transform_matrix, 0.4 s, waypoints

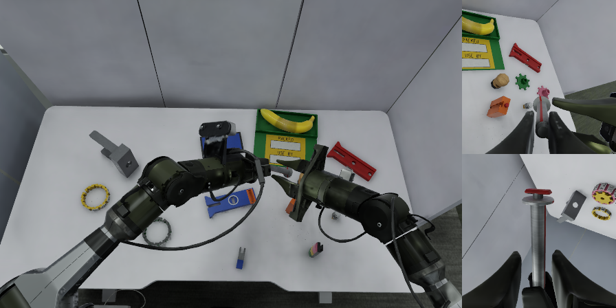R 299 -75 345, 56 65 -52, -81 29 -51, 24. L 302 -37 364, 42 -71 -57, -31 -70 64, 11. Camera 17 27 952, 46 0 -89, 3 -100 2
right matrix: 0.178 -0.811 0.557 0.299 -0.707 0.289 0.645 -0.075 -0.684 -0.509 -0.522 0.345; gripper: 0.024
left matrix: 0.853 -0.310 0.421 0.302 0.094 -0.701 -0.707 -0.037 0.514 0.643 -0.568 0.364; gripper: 0.011

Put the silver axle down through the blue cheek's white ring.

right matrix: 0.173 -0.818 0.549 0.281 -0.708 0.284 0.647 -0.094 -0.685 -0.500 -0.530 0.358
left matrix: 0.849 -0.313 0.425 0.302 0.095 -0.701 -0.707 -0.036 0.519 0.641 -0.566 0.365; gripper: 0.000
